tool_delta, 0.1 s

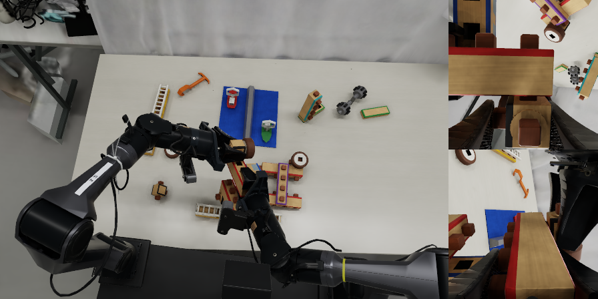R 59 700 223, -25 46 85, 14 -85 50, 43. L 42 690 295, 89 46 2, -25 44 86, 42. Camera 950, 2 92 39, 100 -2 0

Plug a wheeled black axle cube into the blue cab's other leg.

R500502500499499500457 L506501501501499498458
